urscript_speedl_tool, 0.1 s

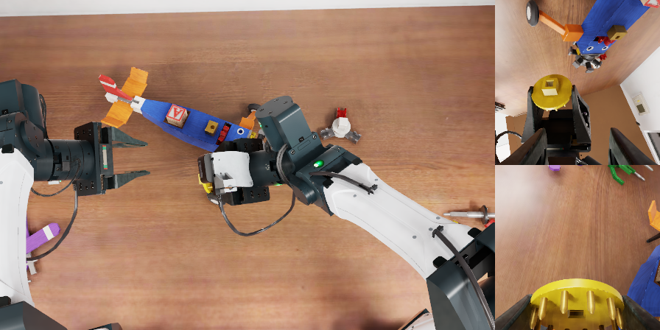R -64 739 261, -82 57 7, -13 -30 95, 55. L -175 674 267, 72 65 26, -8 -30 95, 42. Camera 904, -1 93 36, 100 1 0

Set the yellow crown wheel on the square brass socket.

speedl(in_tool([0.032, 0.039, 0.014, -0.08, 0.31, -0.06]), a=5) # right
rq_move(217) # right
speedl(in_tool([0.006, -0.019, 0.043, -0.02, -0.12, -0.06]), a=5) # left
rq_move(144) # left
